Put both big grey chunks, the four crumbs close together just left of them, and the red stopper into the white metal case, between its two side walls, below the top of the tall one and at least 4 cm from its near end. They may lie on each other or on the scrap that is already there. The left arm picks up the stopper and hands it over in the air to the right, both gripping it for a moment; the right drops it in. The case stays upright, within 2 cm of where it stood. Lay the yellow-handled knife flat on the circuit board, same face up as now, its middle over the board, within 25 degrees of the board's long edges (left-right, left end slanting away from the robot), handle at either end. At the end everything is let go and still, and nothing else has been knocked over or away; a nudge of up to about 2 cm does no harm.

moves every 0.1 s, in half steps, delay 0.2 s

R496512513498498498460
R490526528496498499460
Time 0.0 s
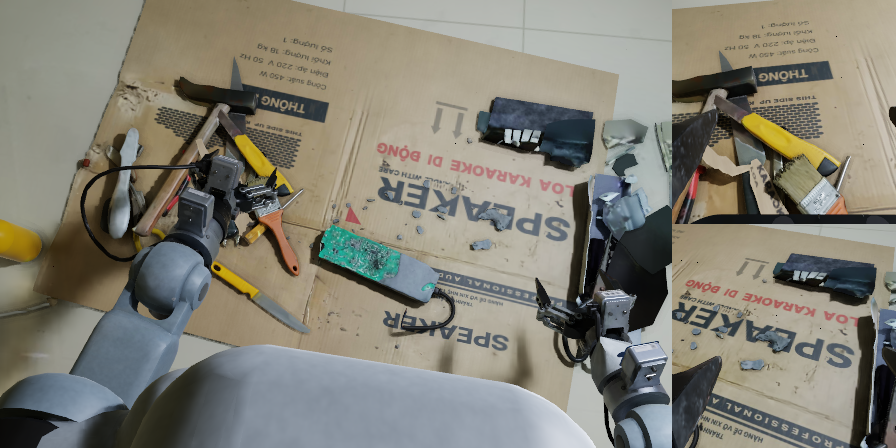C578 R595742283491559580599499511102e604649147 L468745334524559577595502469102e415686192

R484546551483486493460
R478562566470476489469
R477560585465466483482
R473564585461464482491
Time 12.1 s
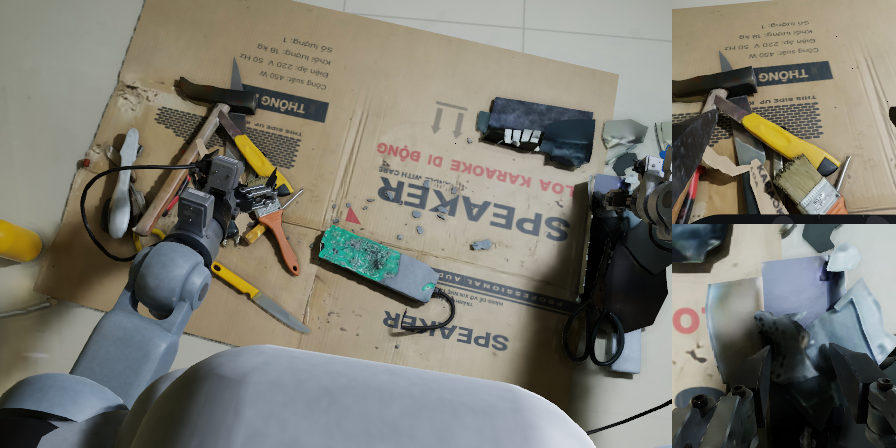C578 R637784320507597525598499479041e633647236 L468745334524559577595502469102e415686192

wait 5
R500482500
R498464500
R479434497500504500500
R457416495500506502500
R417442487497524507500
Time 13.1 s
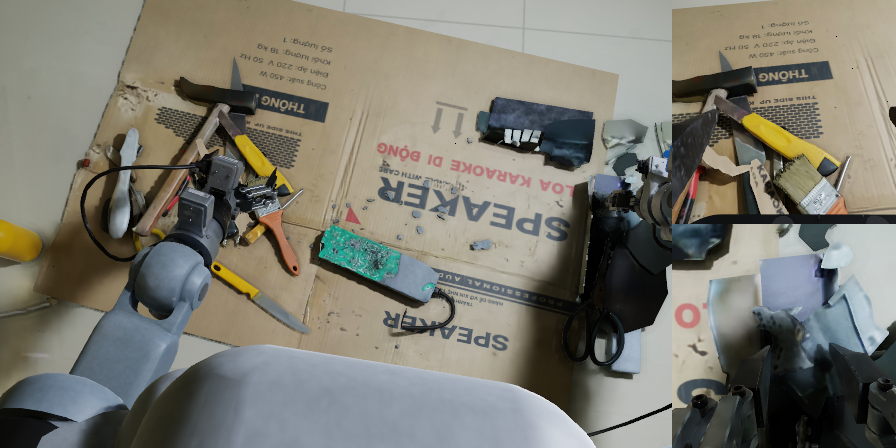C578 R637780318507597524598498478041e635645234 L468745334524559577595502469102e415686192

R393474479495542509500
R380502473492550511500
R390510469490552512500
R399512474492554511500
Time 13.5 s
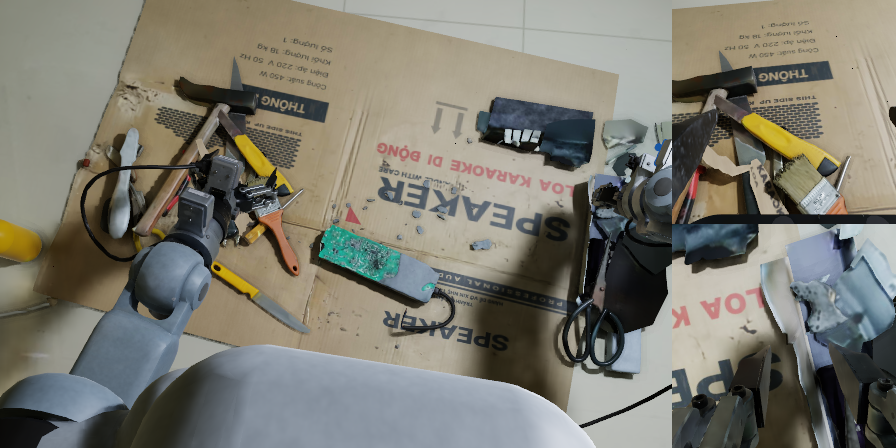C578 R620771314509598518587501451041e636643231 L468745334524559577595502469102e415686192

R400512472492554511500
R400512470492554511500
R400512472490554512500
R400518472490554512500
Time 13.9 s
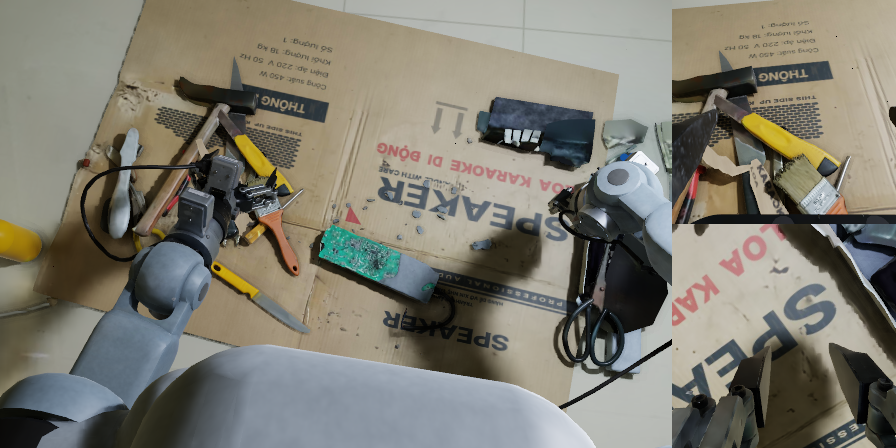C578 R601774308508599509560502420041e632650234 L468745334524559577595502469102e415686192

R401522475491554509500
R407542478493542507500e453576499
R414556483495528507500e444584495
R443554487495514505500
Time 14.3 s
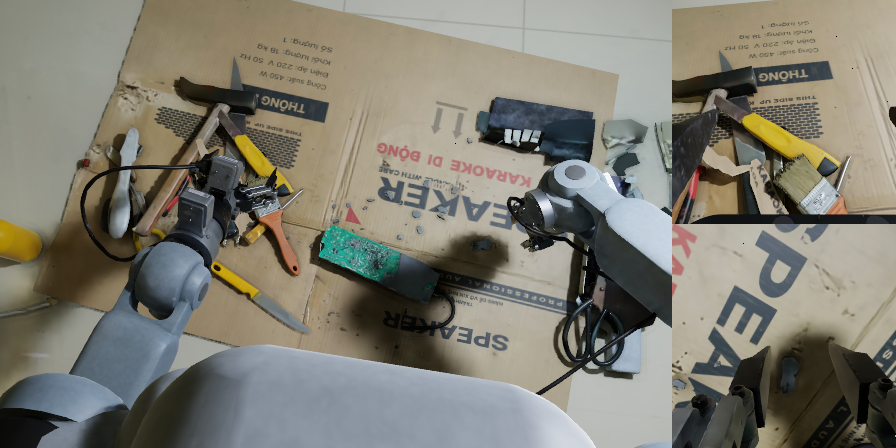C578 R583779304504600501528500404041e626660236 L468745334524559577595502469102e415686192

R471542495
R492520503
R496508499e493512493
Re496508490
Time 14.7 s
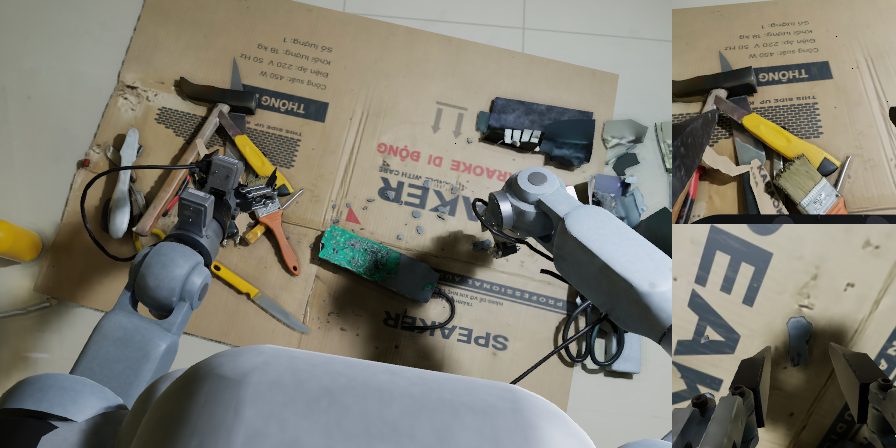C578 R575787303502600499522499402041e620669236 L468745334524559577595502469102e415686192

hold
hold
hold
R498510500
